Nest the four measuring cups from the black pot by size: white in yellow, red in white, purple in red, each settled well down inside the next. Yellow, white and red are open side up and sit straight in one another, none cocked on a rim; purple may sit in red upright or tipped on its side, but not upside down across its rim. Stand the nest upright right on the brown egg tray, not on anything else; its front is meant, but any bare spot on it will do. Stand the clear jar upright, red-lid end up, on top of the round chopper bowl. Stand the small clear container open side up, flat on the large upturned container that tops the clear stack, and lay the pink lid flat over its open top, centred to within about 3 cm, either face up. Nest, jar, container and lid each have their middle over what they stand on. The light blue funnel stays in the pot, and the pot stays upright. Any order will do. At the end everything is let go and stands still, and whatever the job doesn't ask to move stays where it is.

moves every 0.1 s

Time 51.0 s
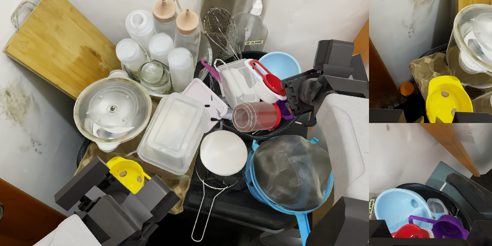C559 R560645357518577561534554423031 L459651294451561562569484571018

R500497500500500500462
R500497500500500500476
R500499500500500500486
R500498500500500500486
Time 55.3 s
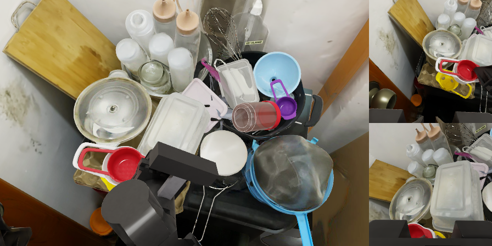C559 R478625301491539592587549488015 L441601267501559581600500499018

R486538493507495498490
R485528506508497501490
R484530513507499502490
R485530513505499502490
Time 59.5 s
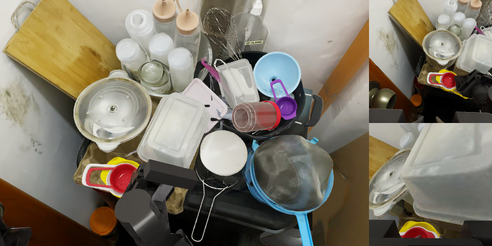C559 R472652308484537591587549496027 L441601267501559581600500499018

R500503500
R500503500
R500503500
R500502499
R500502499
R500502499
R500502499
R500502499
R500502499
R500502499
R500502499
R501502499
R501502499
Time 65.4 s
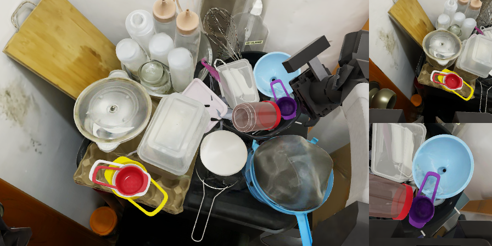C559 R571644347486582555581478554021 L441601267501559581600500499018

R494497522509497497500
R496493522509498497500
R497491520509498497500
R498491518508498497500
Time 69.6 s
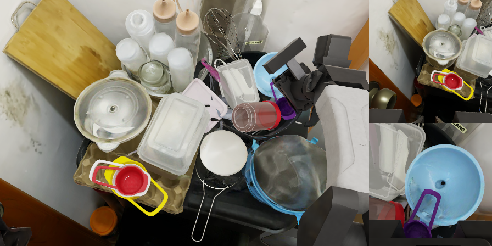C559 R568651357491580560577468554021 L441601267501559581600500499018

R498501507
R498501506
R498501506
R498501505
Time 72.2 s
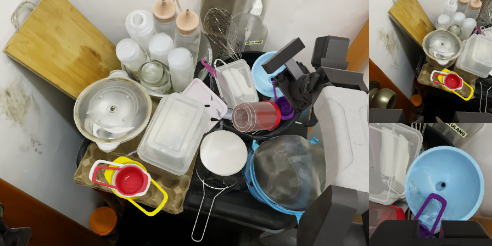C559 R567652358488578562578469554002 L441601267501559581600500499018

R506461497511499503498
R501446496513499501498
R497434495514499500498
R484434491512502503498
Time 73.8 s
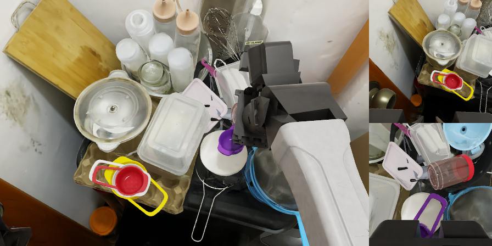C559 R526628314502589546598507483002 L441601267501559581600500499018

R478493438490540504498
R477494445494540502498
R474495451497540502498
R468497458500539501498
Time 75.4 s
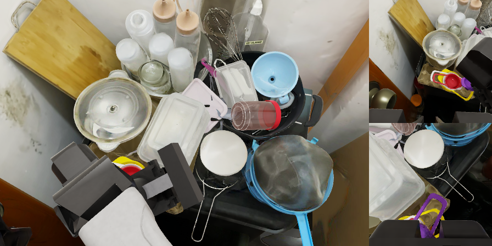C559 R479637291535584541543525413002 L441601267501559581600500499018

R468514518502501502498
R472512516
R474510515
R481506510
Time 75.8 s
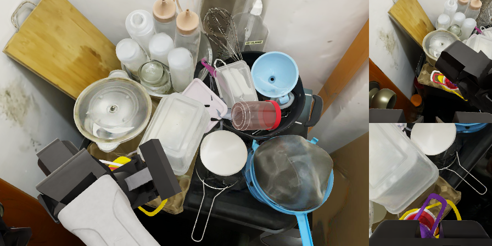C559 R471642296535584542542526413002 L441601267501559581600500499018

R486503507
R492501503
R494500502
R495499501
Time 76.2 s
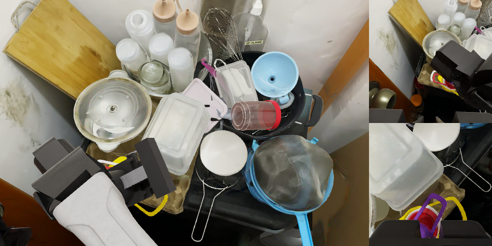C559 R469642297534584542541527413002 L441601267501559581600500499018

R496500501
R496500501
R496500500
R497500500
hold
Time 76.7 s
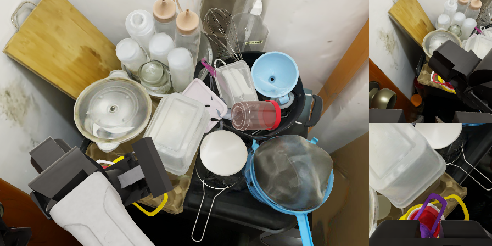C559 R468642297534584543542528413002 L441601267501559581600500499018

hold
R502500499
hold
hold
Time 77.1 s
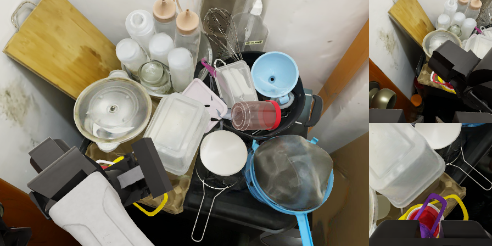C559 R468642297534584542542527413002 L441601267501559581600500499018

hold
hold
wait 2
R500503501499501499498
R501506501498501498498
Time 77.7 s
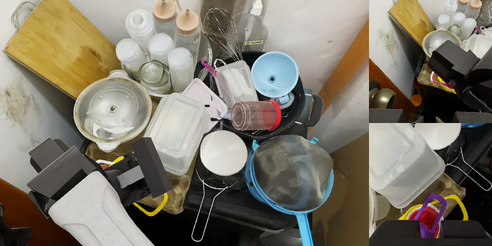C559 R468643297535584542542526413002 L441601267501559581600500499018

R502511502496501497498
R505515502494501495498
R506516502493501495498
R506515502494501496498
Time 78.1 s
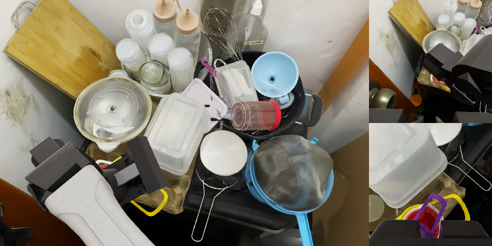C559 R467647298539584538542521412002 L441601267501559581600500499018

R506510500495501498498
R506508501496501499498
R505507502497501500498
R504508502
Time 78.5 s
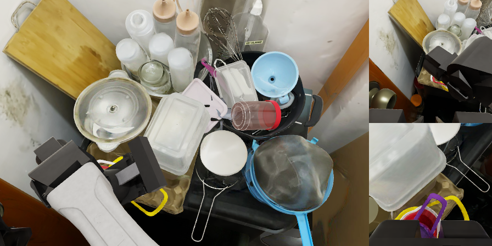C559 R468649298541584536542518411002 L441601267501559581600500499018

R503510502
R503511503
R503513503
R503514502
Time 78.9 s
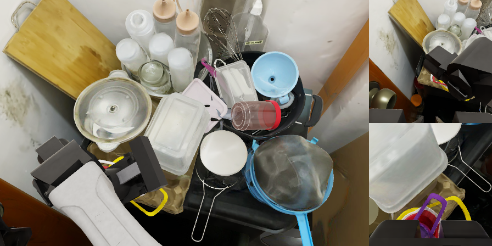C559 R468650299541584536542518411002 L441601267501559581600500499018

R504514501
R503511501
R503509500
R503508500497500500516
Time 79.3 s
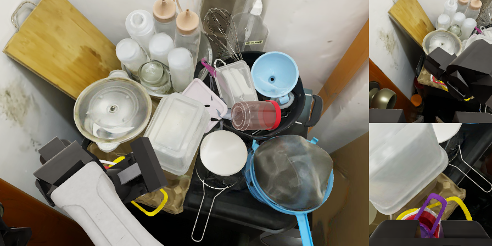C559 R468652299541584536542518411002 L441601267501559581600500499018

R503508500497500500516
R503507500498500500515
R503506499
R502506498
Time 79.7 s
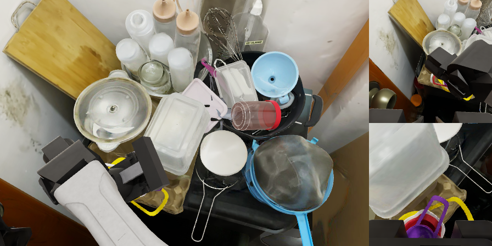C559 R469653299541584536541518411018 L441601267501559581600500499018

R501504497
R500502498
R500502498
hold
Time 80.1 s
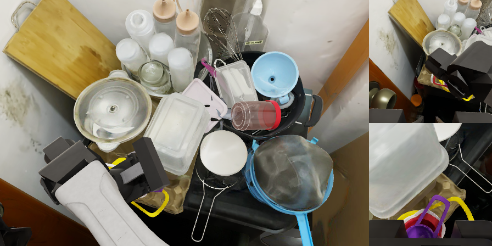C559 R469653299541584535542517411018 L441601267501559581600500499018

hold
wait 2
R499496498500500501500
R497492496501500502500
R493482492504500505500
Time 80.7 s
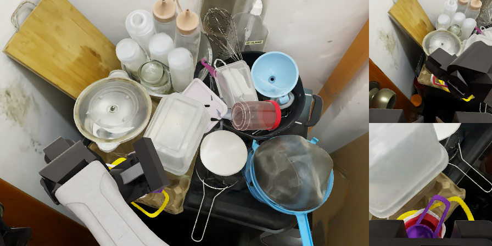C559 R469654299541585534542516411018 L441601267501559581600500499018

R489472489506500507500
R494456492508501511540
R496441495510502514540
R512429500511503517540
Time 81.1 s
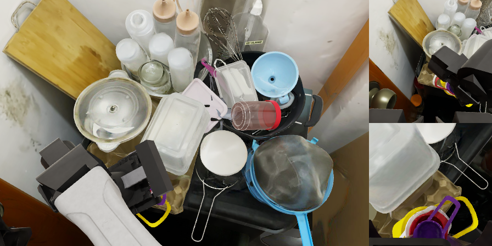C559 R469646296535586537540522411059 L441601267501559581600500499018

R526423505510504518521
R538424505510504517509
R543427506510503516500
R541433497510501514500
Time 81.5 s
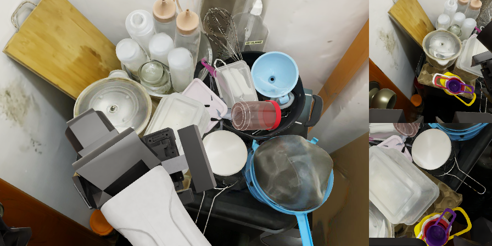C559 R482626298524588542529534411072 L441601267501559581600500499018

R537437492510499514500
R533446495509498512500
R532454500509499511500
R527468513505499509500
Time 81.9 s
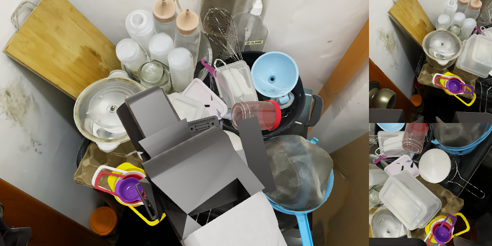C559 R495611297514587546523543413072 L441601267501559581600500499018

R523479521503498507500
R519491535500498506500
R516499546498497505500
R518509553496497505500
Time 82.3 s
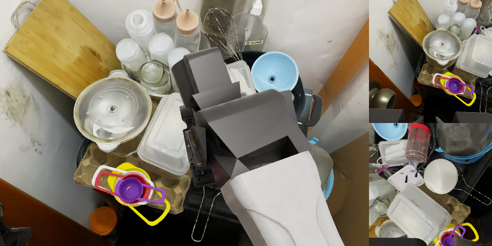C559 R503612309510590543519540410072 L441601267501559581600500499018

R522516552495497505500
R529519547495497505500
R532519544496497506500
R537521541496497506500
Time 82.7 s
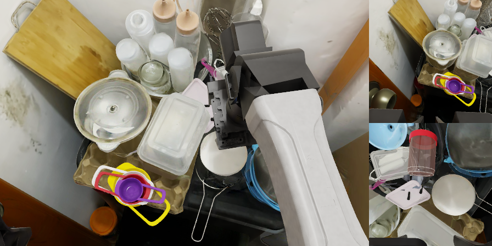C559 R514623326506594535515533407072 L441601267501559581600500499018

R540524539497497507500
R544527534497497507500
R546529530498497507500
R541524523499497507500
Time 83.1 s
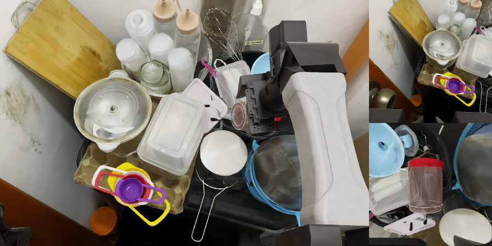C559 R531636338499596529512529405072 L441601267501559581600500499018

R535520518500497506500
R522510511501496504500
R512502507502497503500
R503495503503497501500
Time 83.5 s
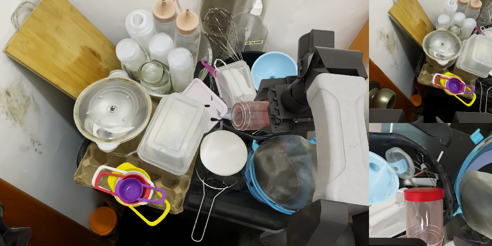C559 R542643341494596527510527404072 L441601267501559581600500499018

R498491502503497501500
R497491503503498500500
R498491503503499499500
R498491503503499499500
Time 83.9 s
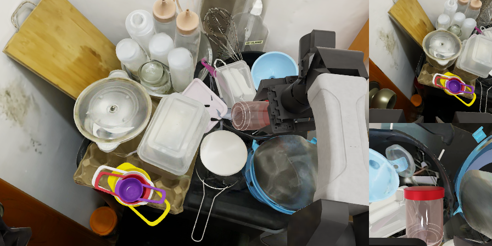C559 R541643341493596527511528405072 L441601267501559581600500499018

R499491503503500499500
R499491503
R500491503
R500492503
R499492503
R499494502
R499494502
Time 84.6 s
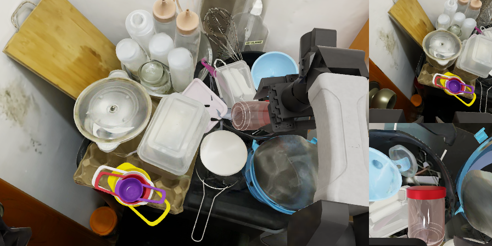C559 R541642342493596528511529405072 L441601267501559581600500499018

R499495501
R500496501
R500497500
R501497500
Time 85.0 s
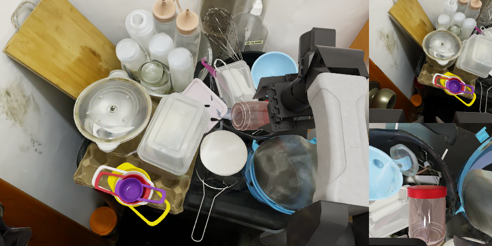C559 R541641342493595529512530405072 L441601267501559581600500499018

R501497500
R500498499
hold
R500502499
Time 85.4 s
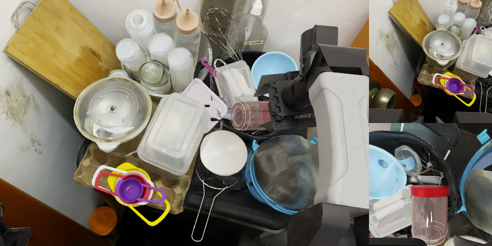C559 R541640342494595531512531406072 L441601267501559581600500499018

R500504498
R500504498
R500504498
hold
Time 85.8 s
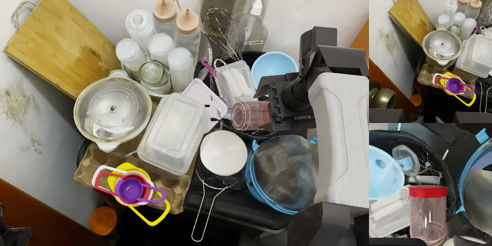C559 R541641342493595530512530405072 L441601267501559581600500499018

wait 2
R501503501
R502506503
R502507503500500501500
R503509504
R503512505500500502500
R504512505
R503514505499499503500
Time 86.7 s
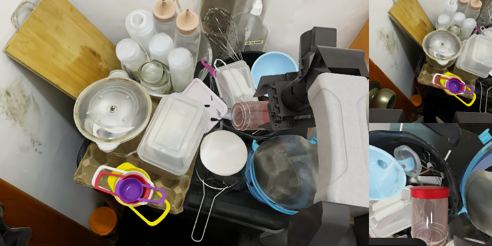C559 R541641343493595531512531406072 L441601267501559581600500499018

R503516506499499504500
R503517506499499504500
R504520507499499503500
R506522507499499503500
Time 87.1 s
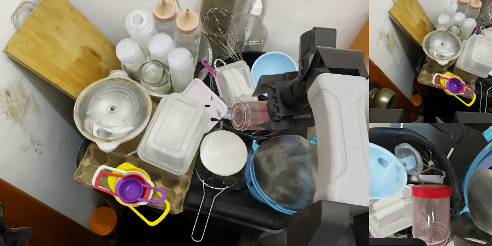C559 R540641344491594532512533406072 L441601267501559581600500499018

R506522507499499503500
R506525506498500503500
R506527505498499503500
R505528504497499503500
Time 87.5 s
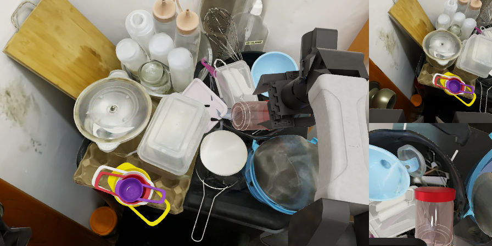C559 R541642345490594533511534407072 L441601267501559581600500499018

R504529504497499503500
R504528504497499502500
R503527504497499502500
R503528503497499502500
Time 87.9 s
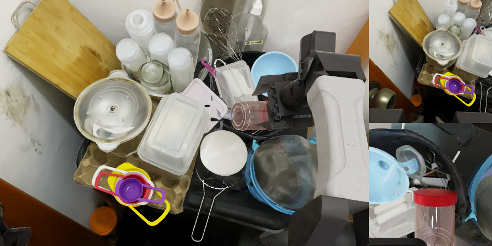C559 R541644346490594534511535407072 L441601267501559581600500499018

R503530503496499502500
R502529503496499502500
R502527503497499502500
R502526504
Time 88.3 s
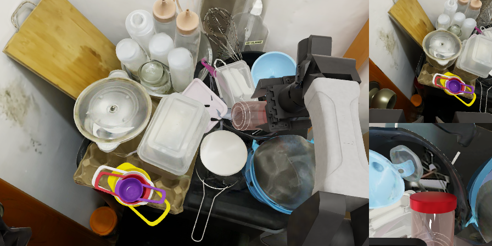C559 R541648346490594532511533406072 L441601267501559581600500499018

R502524504
R501524505
R501526505
R501527505
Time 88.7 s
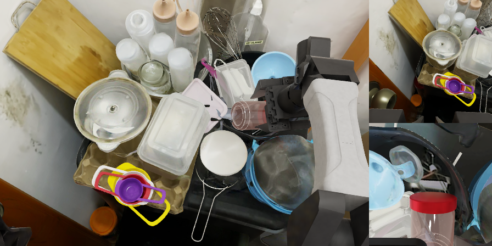C559 R541649347490594533511534407072 L441601267501559581600500499018

R501526504
R502524503497500502500
R502523502497500502500
R502522502497500502500
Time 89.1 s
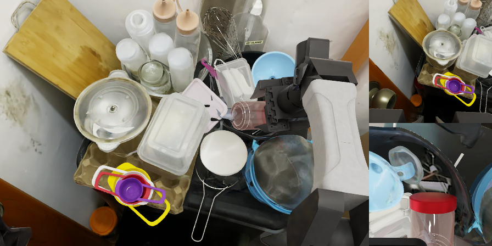C559 R541650348490594533511534407072 L441601267501559581600500499018

R501521502497499502500
R501519501
R501511501
R502503497
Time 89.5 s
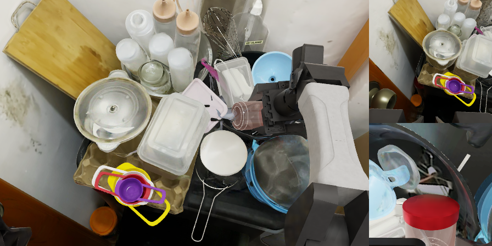C559 R541656349487594532511533406073 L441601267501559581600500499018

R502499496
R502499496
R502499496
R501499496
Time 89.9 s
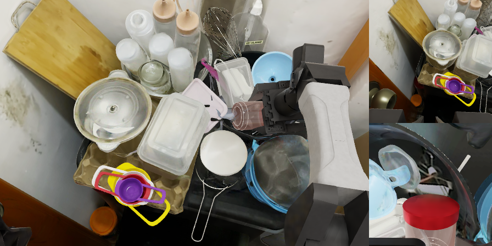C559 R541655349487594532511533406073 L441601267501559581600500499018

R501500497
R501500497
R501501497
R501501498
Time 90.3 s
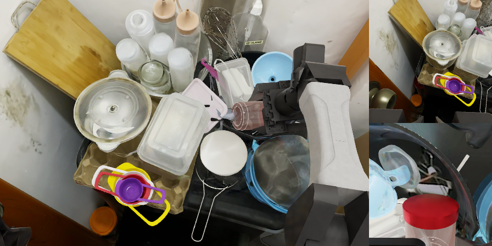C559 R541655349487594531511533406073 L441601267501559581600500499018

R501501498
R501501498
R501502498
R501502498
R501502498
R501502498
R500502498
R500502498
R500502498
R500501498
